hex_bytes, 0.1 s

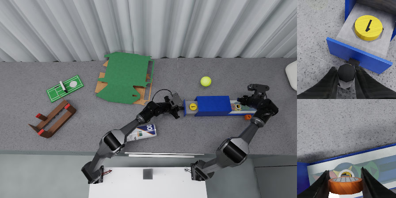R 554 917 374, 11 86 49, 98 -2 -18, 36. L 183 992 362, 66 68 32, 43 0 -90, 20. Camera 1056, 0 92 38, 100 0 0

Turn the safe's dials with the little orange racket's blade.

7F88077FE7F67F47F8FFF81B80B81D800800800FFF
